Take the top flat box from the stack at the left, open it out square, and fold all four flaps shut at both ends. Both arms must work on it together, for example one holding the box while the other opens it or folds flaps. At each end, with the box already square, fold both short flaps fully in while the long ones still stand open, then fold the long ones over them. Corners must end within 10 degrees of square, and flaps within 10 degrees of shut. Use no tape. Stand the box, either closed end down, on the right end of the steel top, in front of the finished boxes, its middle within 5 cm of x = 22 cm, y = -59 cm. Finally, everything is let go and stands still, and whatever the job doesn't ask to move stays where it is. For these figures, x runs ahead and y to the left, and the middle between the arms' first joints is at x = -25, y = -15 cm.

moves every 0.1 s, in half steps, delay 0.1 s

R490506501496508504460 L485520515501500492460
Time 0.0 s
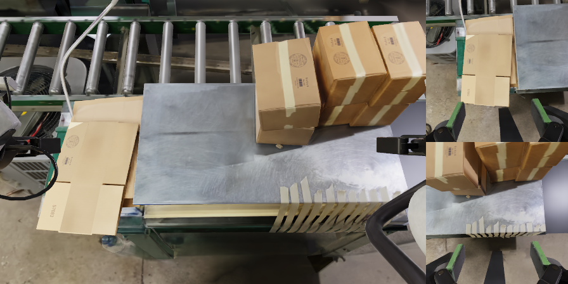C564 R593645321499588548600501501091e578602172 L415647321501588547600499500090e432599174

R478514502493518511460 L469540531500502484460
R468520505489526515460 L454558545502502476460
R472518505491522513460 L466550539500504480464
R472518505489524513460 L468552545500504478475
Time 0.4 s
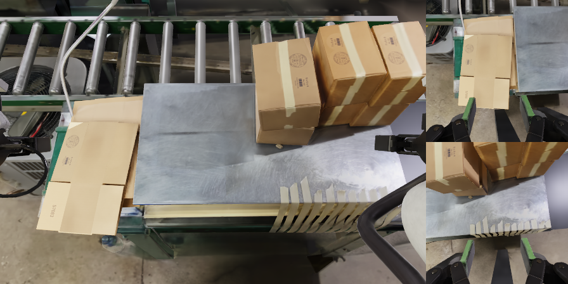C564 R590647321498589546600506493058e578601172 L409653324508588547600491501054e429596177

R472520505487526515460 L471552551502504476486
R470520505486530517460 L463556558503506474500
R478516504487524513462 L471542549502504480500
R478514504487526513472 L467542551502504478500
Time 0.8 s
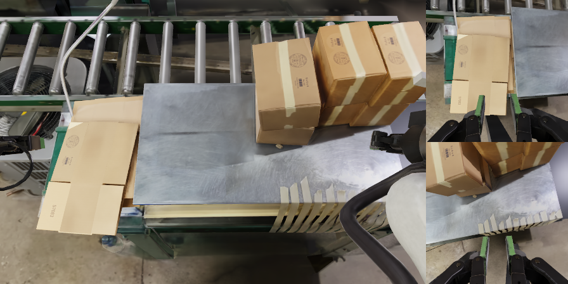C564 R586651322497590543597512481018e577599175 L404663330518586547598480500040e422590186

R476514504487528515482 L465542558502504478500
R472514505486532517492 L456550562503504474500
R478508506487524513500 L465538552502504482500
R478510506487526515500 L461542554500504482500
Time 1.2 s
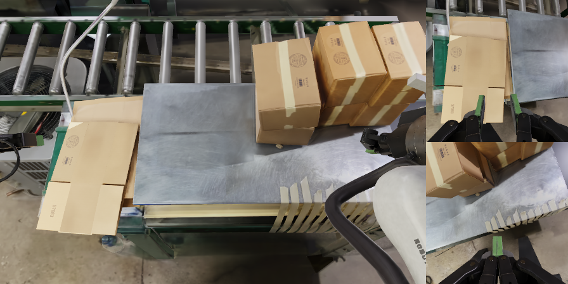C564 R582654322495592539593518469000e575596177 L399670335529583547595468499040e414585196

R474510506485528515500 L459544558502504480500
R471514507484530518500 L452552565504504476500
R476508506487524513500 L459542554502502484500
R477510508487524515500 L457546556500502484500
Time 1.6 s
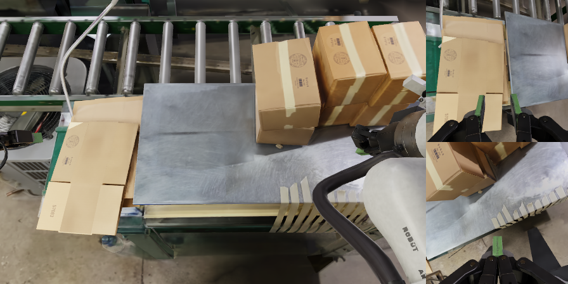C564 R578656323493593535587523457000e574594180 L394678341539579547590457497040e405582208

R473510507485528515500 L457548558502502482500
R469512507486532517500 L452556565502504478500
R476508506487524513500 L461542550500504484500
R474510506487524513500 L459540552500506484500
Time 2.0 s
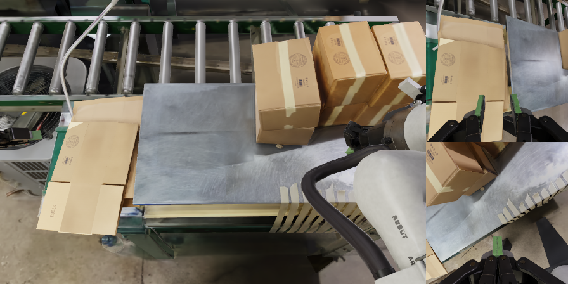C564 R574659324490594532580527446000e573592183 L388687347547574548585448498040e399581222

R473510507485528515500 L465534552500506484500
R478506506487522513500 L468528545503506486500
R476508506487524513500 L465534550502506484500
R482504506489518511500 L476518540505504485500
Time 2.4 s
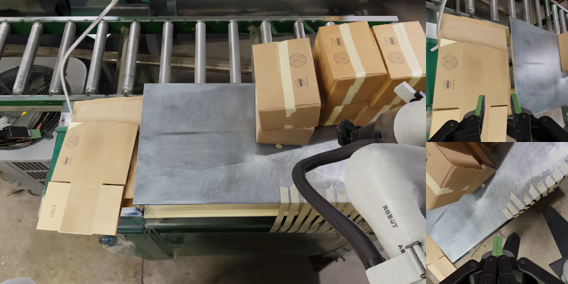C564 R570661324487595529572529437000e572590185 L383694352552572546582442497040e394582234

R476508506489522513500 L474528545506504479500
R471510507487526515500 L473540549507506473500
R467512507486530517500 L467556557507506467500
R475508508487524513500 L477546550507506469500
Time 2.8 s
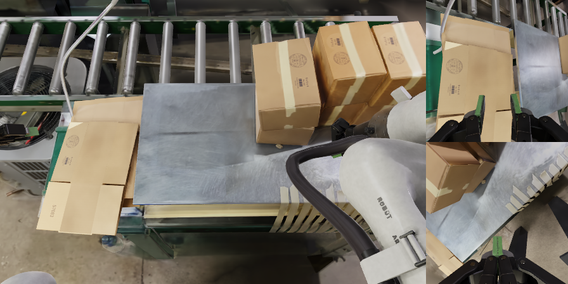C564 R567663324484595527563531428000e572588187 L379700357556569546578438496040e385588240

R473510511487526515500 L477554554505504465500
R471510511488528517500 L475558559505502465500
R465514511486530517500 L468566565503502464500
R475510510489524513500 L473550555503502470500
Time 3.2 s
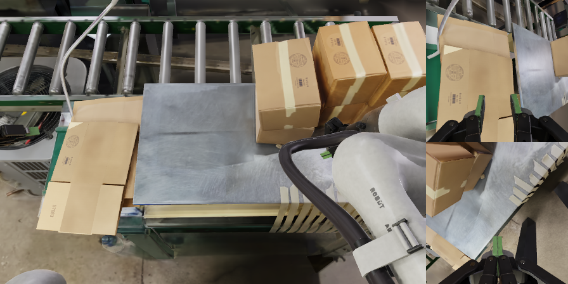C564 R563666324480595524551531420000e571587190 L375709362565560547570429494040e370600242

R473510513489526513500 L473558557503504470500
R471510515487528515500 L471562559501504470500
R467512515488532517500 L466572564501504468500
R473510517491524515500 L471558553500502474500
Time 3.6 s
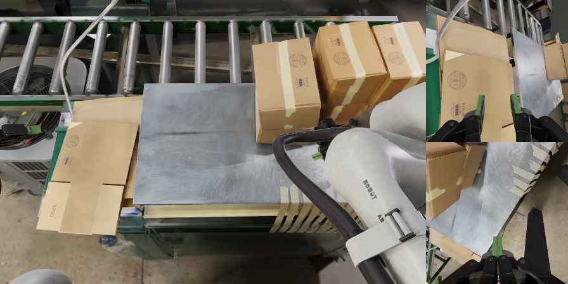C564 R558668324476595521539529413000e571585192 L372717368572551547560421493040e360615247

R473510517491526515500 L473566555500502474500
R472512519491528515500 L475570555499504472500
R468514519490532517500 L471578559501504470500
R474512519491526513500 L477564550500504476500
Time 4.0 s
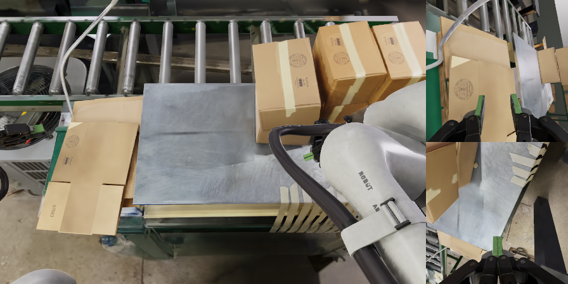C564 R554670325471594520526528408000e570584195 L370726373578542547551414492040e354630252

R474514519491526513500 L479572550500502474500
R472516519489530515500 L483578550500504474500
R466518519490532517500e485488528 L481586552499504472500
R473514517491526513500e484490524 L482570544500504478500
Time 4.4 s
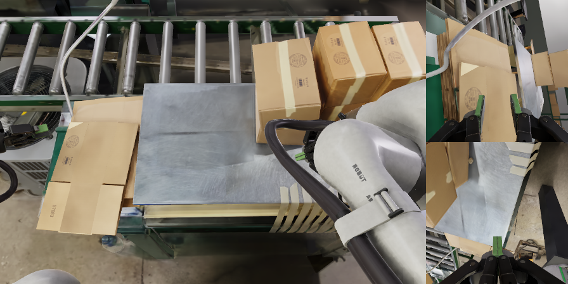C564 R550673326467592519513524404000e570583197 L369736379583532546540409491040e352645258

R475516516493526513500 L490574543498502484500
R479514516493526513500 L495570537497502490500
R479514514493526513500 L497566532497502494500
R481514512493522511500 L497558528
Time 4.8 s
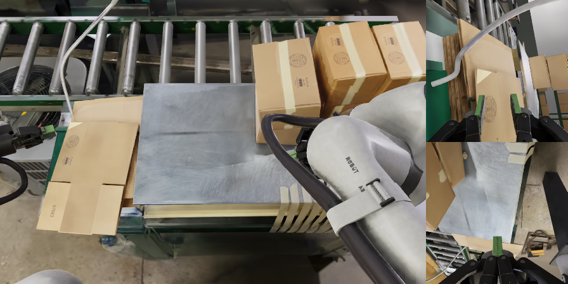C564 R546675327463591519502521402000e569582200 L369746384585527546535407490040e354659264

R483512512493520509500 L496550524e529550551
R487510511495516507500 L494538519e526534546
R485510511495518509500 L491522515
R483510512495520509500 L491506515
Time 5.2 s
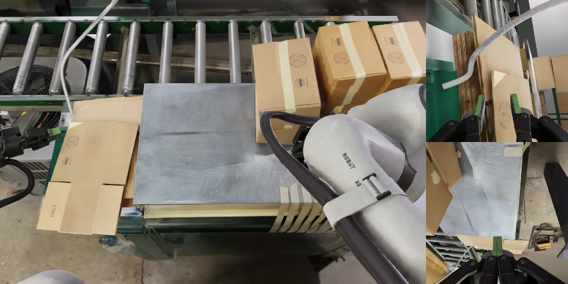C564 R544676327461590518494517402000e569581201 L370753385585527545534406492040e356664268

R481512512495520509500 L491498513
R481514510495520509500 L491496509
R481514510495520509500 L493498507
R481514510495520511500 L493498507e512500525
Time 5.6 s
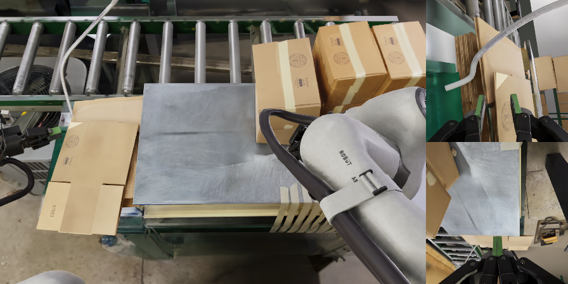C564 R542677328459589519486514402000e569580203 L370753386585527545534406492040e357665270

R485510509497516508500 L495500509e515498527
R489508507498512504500 L497502506
R491504507498508502500 L498498504
R490502505500506502500 L496494500
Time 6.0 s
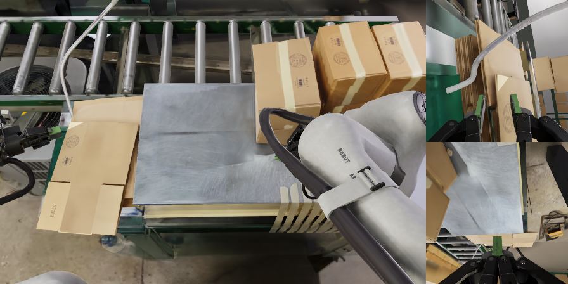C564 R541679328457588519481512403000e569580204 L369753387585526545533406491040e358665272

R492502505500506502500 L495496494
R493502507 L497498492
R494502505 L499500494
R496502502 L504500496
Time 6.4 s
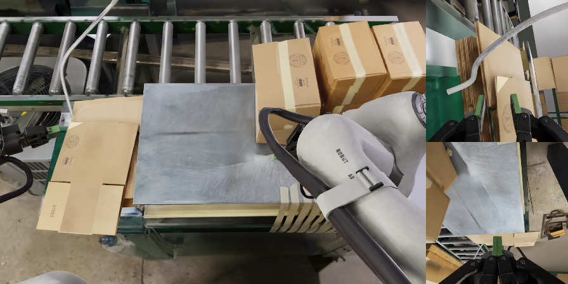C564 R540679329457588520479512403000e569580204 L368753387585526545534406491040e358665273

L506500497
L506498497
L506498497
L504498498
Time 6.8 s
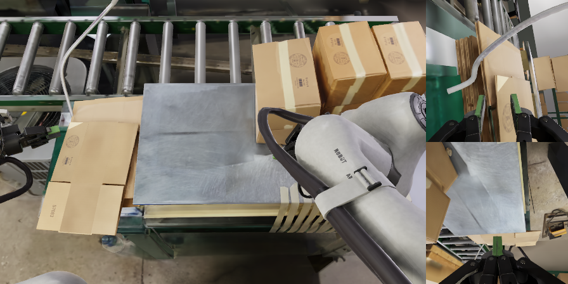C564 R540679329457588521479512403000e569580204 L369753387585526545533406491040e358664273

hold
hold
hold
hold
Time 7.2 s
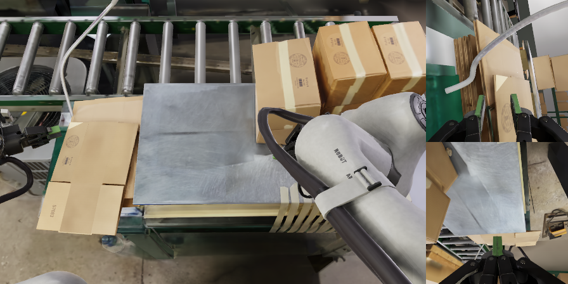C564 R540679329457588521479512403000e569580204 L369753387586526545533406491040e358664273

hold
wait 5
R481516490490510505500 L522500504
R464532479483520510500 L544498502
R449546471475528514500 L558494498
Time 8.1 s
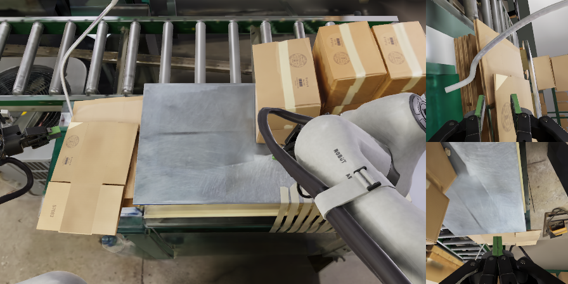C564 R538680328456588520475509404000e569580205 L371753387585526545534406491040e358663272

R443554469473532515500 L560490492
R443556469471534515500 L546478476498506500500
R443556469469536515500 L532470459496510500500
R445556469469536517500 L520466434494520503500
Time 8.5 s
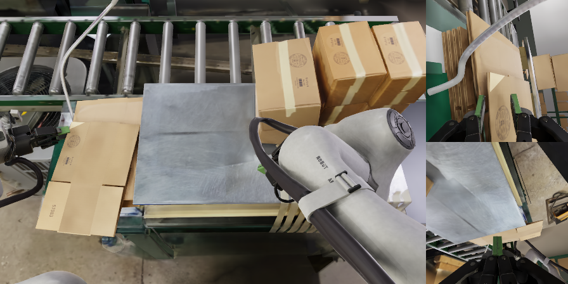C564 R529688322452586515459493409000e569579207 L378752385586526544533406491040e357658271

R445554471471536517500 L514468412490530503500
R462540480479526512500 L511476423490528503500
R460540480479524512500 L508490417488532505480
R456542478477528512500 L510504415486536505480
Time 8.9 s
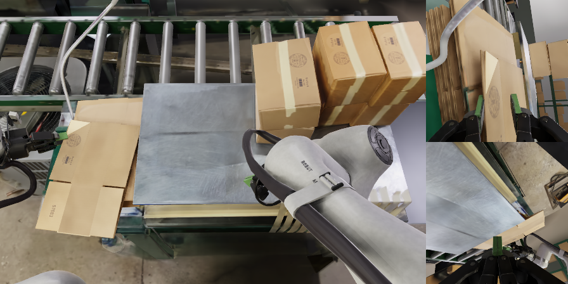C564 R522695318447584512447478418000e569577212 L379748376590528534533406490036e356653269

R447550473473532515500 L511512425486530503484
R443556469469534515500 L508516441488520503494
R443558469469534515500 L507514463492512503480
R441558469469534517500 L506508475492510501480e498506496
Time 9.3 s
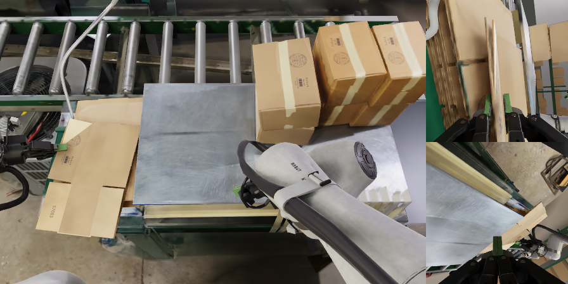C564 R515702313442581510436463432000e569576218 L380749368592530525533406490019e355651268

R447552475471530515500 L497474486494510501481
R452548478475528512500 L487444495496508500492
R454542484477526512500 L478424498494506503495
R453536488479524512500 L492406503494508503495
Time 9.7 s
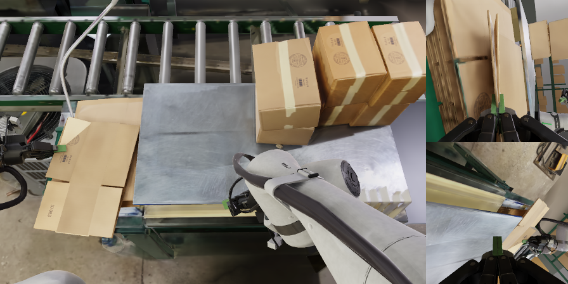C564 R509710308438578509430451449000e568575226 L379745368592530524534407489004e356648268

R451534491479524512500 L511396505492510503495
R449534493481522512500 L527398505492512503495
R449536491481522512500 L551412507492512505495e507442489
R449536491481522514500 L567424508492512505495e507446489
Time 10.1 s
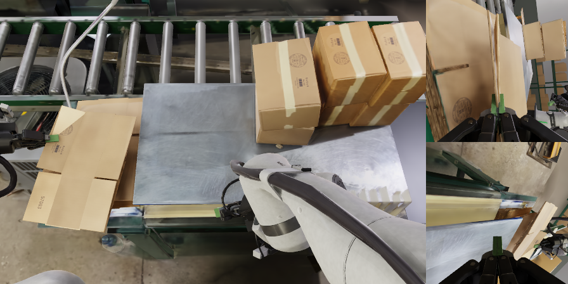C564 R503716304435576509427442464000e567575234 L380731371592532521535407487004e356641267

R449536493483520514500 L577436507492512505495
R449538495483520512500 L583456508491510507495
R449538497485520511500 L587468508491508509495
R449538497485518511500 L589474510493508511495
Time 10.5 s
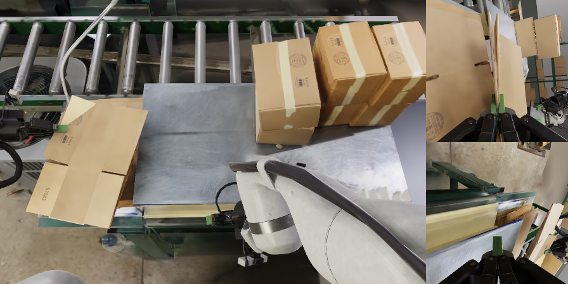C564 R497721301432572510427434481000e565576243 L392723373593533517535408486004e358634267

R449540497485518511500 L591482511493508511495
R450540499485520511500 L594486513493508513495
R448540501485520511500 L594488515493508511495e515480513
R448540501485520513500 L596492515493508511495e513486515
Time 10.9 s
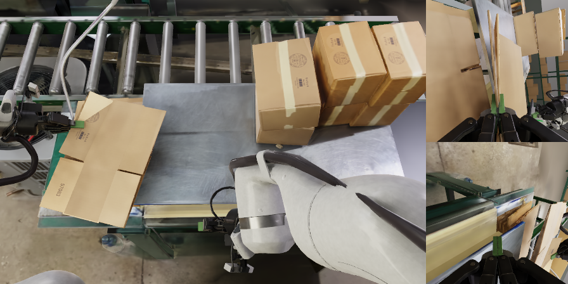C564 R492727297429570511430429497000e563578254 L407720375592537513538409484004e361629269

R446540501485520513500 L596496515495508511495
R446540503487520513500 L592500515495508511495
R442538506489516513500 L592506515495508511495
R440538508491514513500 L592508517495508511495
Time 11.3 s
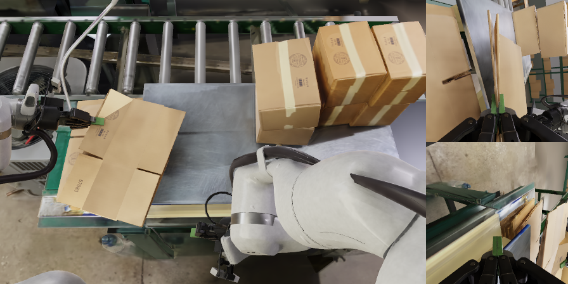C564 R486733294428568512433427512000e561582264 L421720377592539509540410483004e363627272

R441538512493512513500 L590510518495508513495
R443538513499508510500 L588518518495506511495
R445536517503504510500 L580522516497502508495e508522525
R450532519507502507500 L570524515497502506495e504528522
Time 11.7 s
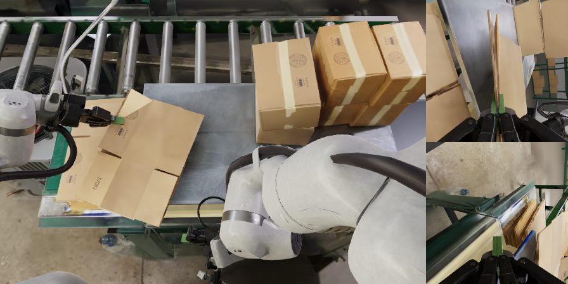C564 R480738292426567512436426520000e558587272 L435723378590543506543412482004e366627276

R456526522507500505500 L558520515
R466518523509500505500 L538514516
R466514527509500505500 L522518518
R469514529511500505500 L510522517
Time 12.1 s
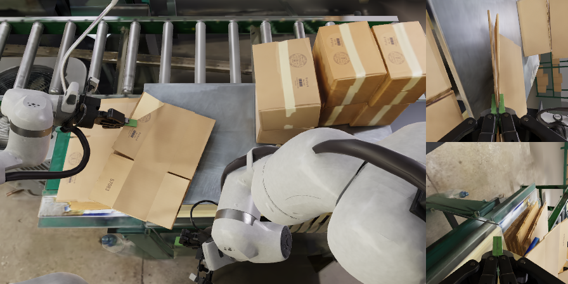C564 R475742291426566512437426521000e556591278 L442727378589545505545412482004e367628279

R467512529511498505500 L504524518
R468512527511498505500 L504526518
R470510527509498505500 L504526518
R472510527509500505500e479516510 L502526520
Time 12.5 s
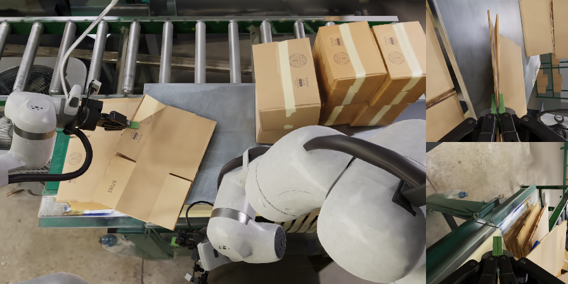C564 R473744291426566512437425521000e554594280 L442729378589544505545412483004e367630279

R474510527509500505500e478514506 L502524522
R472508527511500505500 L502524524
R476504524509500505500 L502518524
R480498526509500505500 L502514526
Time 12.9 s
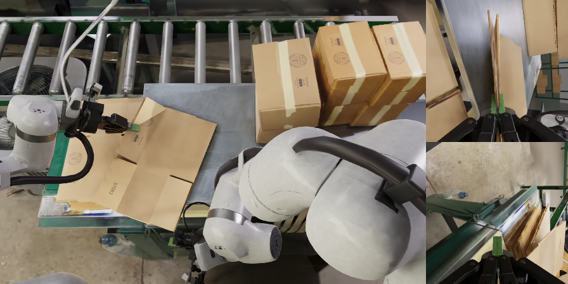C564 R471746291426566512437425521000e551595280 L442732377589544505545412483004e366632280

R485496528509500505500 L502510526
R489496529509500505500 L500510524
R489496529509500505500 L500508524
R489496527509500505500 L500508524
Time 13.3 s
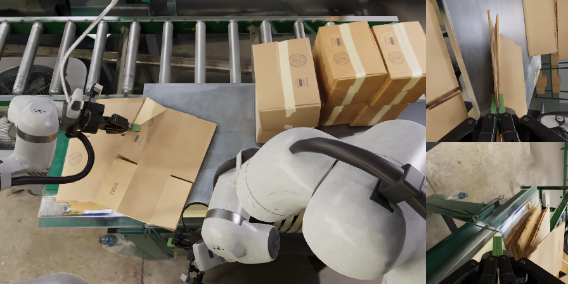C564 R470746292426566512437425521000e551596281 L442732377589544505545412483004e366633280

R490496521508500503500 L502508522
R493498513506500501500 L502508516
R494500505 L499506510
L498506504
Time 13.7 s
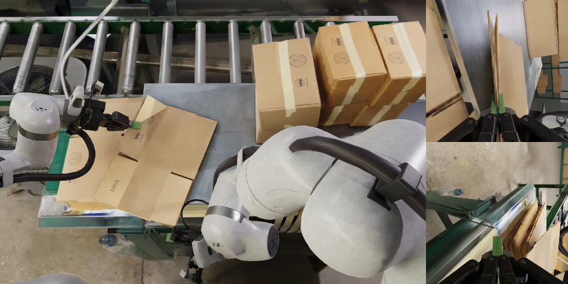C564 R469746295425564515438424518000e551596281 L443733380590544505544412483004e366635281

L498506500
L498506500
L498506498
L498506498
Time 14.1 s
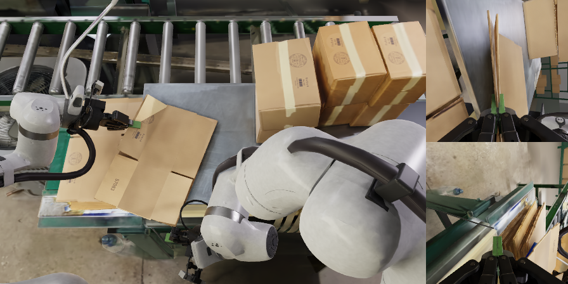C564 R469746295425564515438424518000e550596281 L443733380590544505544412483004e366636281

L498506498
L498506498
L498506498
L498506498
L498506498
L498506498
R497498508500502500500 L498504498500500500521
R493498515500506500500 L498504498500500500521
R490498521500510500500 L477486508500502516520
R488500523500510500500 L460462518501502528509
